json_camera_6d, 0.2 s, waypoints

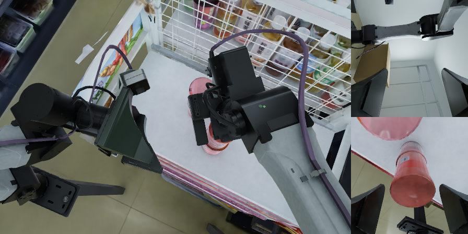R 104 28 581, -6 -2 100, 98 -19 6, 86. L -39 70 431, 94 26 -20, -9 -36 -93, 86. Camera 732, 0 -28 -96
{"right": {"position": [0.104, 0.028, 0.581], "rotation": [-0.188, -0.982, -0.027, 0.980, -0.190, 0.059], "gripper": 0.086}, "left": {"position": [-0.039, 0.070, 0.431], "rotation": [0.315, -0.894, 0.317, -0.094, -0.362, -0.927], "gripper": 0.086}}

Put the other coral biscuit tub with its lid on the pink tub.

{"right": {"position": [0.107, 0.033, 0.555], "rotation": [-0.196, -0.980, 0.016, 0.979, -0.195, 0.064], "gripper": 0.087}, "left": {"position": [-0.039, 0.070, 0.431], "rotation": [0.315, -0.894, 0.318, -0.094, -0.362, -0.927], "gripper": 0.087}}
